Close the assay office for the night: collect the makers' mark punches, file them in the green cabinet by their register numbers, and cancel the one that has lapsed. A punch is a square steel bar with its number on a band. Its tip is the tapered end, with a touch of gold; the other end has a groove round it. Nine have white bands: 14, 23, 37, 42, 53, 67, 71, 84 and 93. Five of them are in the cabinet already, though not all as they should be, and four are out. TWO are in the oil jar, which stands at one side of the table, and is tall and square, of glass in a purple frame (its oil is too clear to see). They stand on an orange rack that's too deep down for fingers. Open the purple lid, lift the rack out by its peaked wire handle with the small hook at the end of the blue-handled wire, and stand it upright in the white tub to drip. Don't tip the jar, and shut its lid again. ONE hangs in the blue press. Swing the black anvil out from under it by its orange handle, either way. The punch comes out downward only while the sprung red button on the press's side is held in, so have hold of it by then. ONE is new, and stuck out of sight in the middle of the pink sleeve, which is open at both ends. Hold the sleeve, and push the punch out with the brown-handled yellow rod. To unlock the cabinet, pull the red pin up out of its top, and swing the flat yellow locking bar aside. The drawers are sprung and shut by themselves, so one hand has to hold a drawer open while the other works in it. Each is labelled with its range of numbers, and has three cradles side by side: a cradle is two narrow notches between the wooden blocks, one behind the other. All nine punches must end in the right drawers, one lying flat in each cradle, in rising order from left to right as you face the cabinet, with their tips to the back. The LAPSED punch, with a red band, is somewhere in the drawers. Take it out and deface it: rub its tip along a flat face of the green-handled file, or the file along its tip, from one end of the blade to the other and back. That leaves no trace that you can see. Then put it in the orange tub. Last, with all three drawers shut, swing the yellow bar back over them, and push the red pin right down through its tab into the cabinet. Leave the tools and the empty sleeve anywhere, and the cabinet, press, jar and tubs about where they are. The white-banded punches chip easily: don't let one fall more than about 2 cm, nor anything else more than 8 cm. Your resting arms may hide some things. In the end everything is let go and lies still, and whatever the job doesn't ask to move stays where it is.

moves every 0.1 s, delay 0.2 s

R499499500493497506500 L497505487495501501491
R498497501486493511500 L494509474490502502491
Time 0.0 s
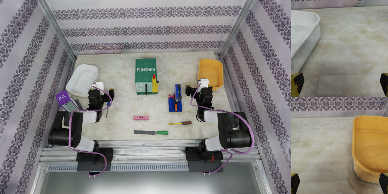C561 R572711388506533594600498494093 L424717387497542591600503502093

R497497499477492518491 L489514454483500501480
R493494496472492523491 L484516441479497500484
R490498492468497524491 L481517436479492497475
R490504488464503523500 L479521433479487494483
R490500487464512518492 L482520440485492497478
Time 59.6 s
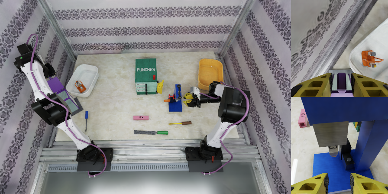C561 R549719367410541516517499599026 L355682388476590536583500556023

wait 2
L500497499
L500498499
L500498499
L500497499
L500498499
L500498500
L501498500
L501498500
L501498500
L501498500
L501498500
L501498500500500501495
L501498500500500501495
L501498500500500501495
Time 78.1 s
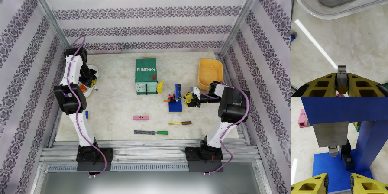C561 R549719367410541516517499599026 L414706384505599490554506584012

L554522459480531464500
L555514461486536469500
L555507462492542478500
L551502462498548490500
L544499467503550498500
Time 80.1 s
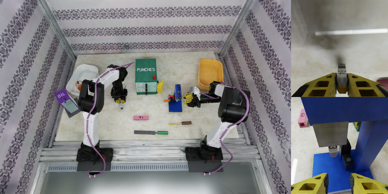C561 R549719367410541516517499599026 L452732368503595468600496500012

L493516504498501502500
L492519499496500503500
L491522493494499504500
L491519491493499504500
L491513488493499504500
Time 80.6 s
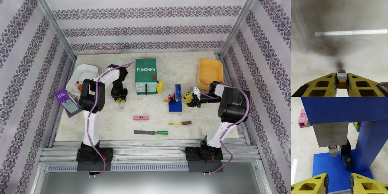C561 R549719367410541516517499599026 L452734370504595468600496500012

L491509487493500504500
L491508487493500504500
L491508486493500504500
L491507487493500503500
L491507487493499503500
L493505489494500503500
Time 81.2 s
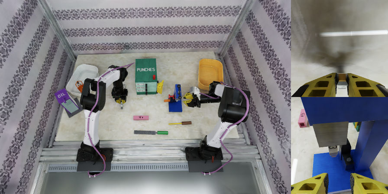C561 R549719367410541516517499599026 L452736370503594467600497500012

L494501491496500502500
L496499493497500502500
L496499493497500502500
L496499494497500502500
L497499495497500502500
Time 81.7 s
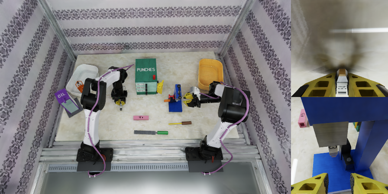C561 R549719367410541516517499599026 L451738369502593464600498501012

L497499495
L498499496
L499499497
hold
hold
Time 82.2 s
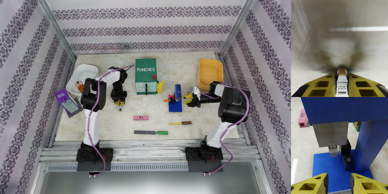C561 R549719367410541516517499599026 L450738368500593462600500500012

hold
hold
hold
L501492498500500499490
L500484496
L500484497500500499515
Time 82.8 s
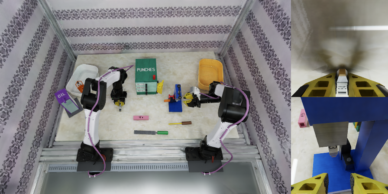C561 R549719367410541516517499599026 L449738367500592462600500501012

L500486499501500499516
L501487501502500499513
L502488504503500499500
L502488504504500498500
L503489505504500498500
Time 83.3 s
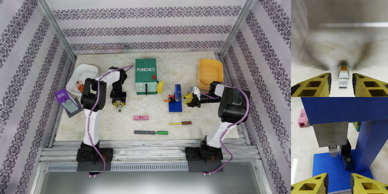C561 R549719367410541516517499599026 L449737365499591458600501501026

L504483504504500498500
L504477503503500498500
L508467499503500496500
L512460497502499495500
L526462503515498486500
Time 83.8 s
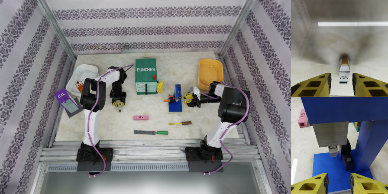C561 R549719367410541516517499599026 L448735364499591458600502501026

L538467510527497477500
L550468514539498467493
L562468522547499461493
L570466526551504458491
L574462527552508457494
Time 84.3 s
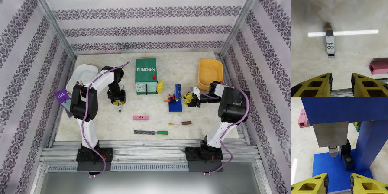C561 R549719367410541516517499599026 L454723361516596477599485503022

L575461524551518462492
L575458521551526468495
L574460521551531476500
L570463518552535483500
L570465517552536485500
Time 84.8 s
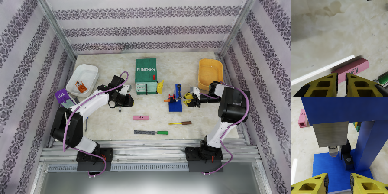C561 R549719367410541516517499599026 L470717358547587513588456480010

L570464517554535486500
L572458518555536482491
L573454519556538480491
L570459521552540479500
L568463518548542480500
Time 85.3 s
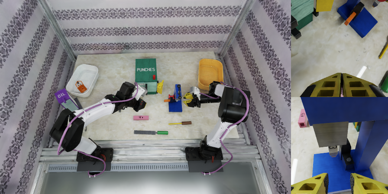C561 R549719367410541516517499599026 L493712358567569527560470425000

L555475519534529486500
L544480523523516489500
L533476517517508490500
L527475512514506490500
L523473509513506490500
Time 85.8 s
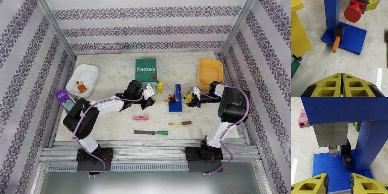C561 R549719367410541516517499599026 L507714363579558521533490406000

L523472510513506490500
L522473510513505490500
L521475509513505490500
L519477507512505490500
L515480507510504491500
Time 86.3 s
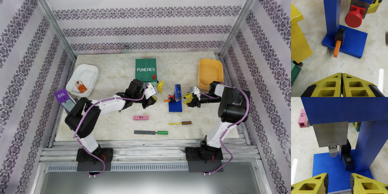C561 R549719367410541516517499599026 L509713365580557521531492405000

L511481507508503493500
L508484506506501494500
L505489504505501496500
L503494502503500497500
L501498501
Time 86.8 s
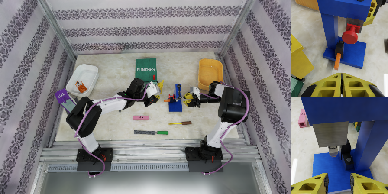C561 R549719367410541516517499599026 L513709366584550522527498404000

hold
L499503499
L498504498
L498504498
L498504498
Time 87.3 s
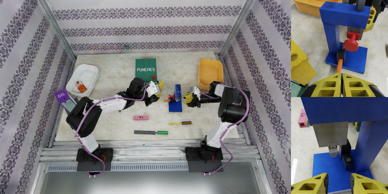C561 R549719367410541516517499599026 L514707367585547523526500404000

L498504498
L498504498
L498504498
L498504499
L498503499
L498502499
L499502500
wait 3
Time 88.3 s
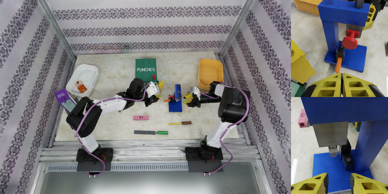C561 R549719367410541516517499599026 L513708366585548523526500404000

R493500501501499502500 L504501504499497501500
R486499503501497504500 L510502507498494501500
R479498502501496506500 L517502508498494501500
R475497500500495508500 L523500510499494501500
R477498498500496507500 L525494509502498500500
R480500497499497506500 L525490506503501499500
R483504497497497504500 L517491506503501499500
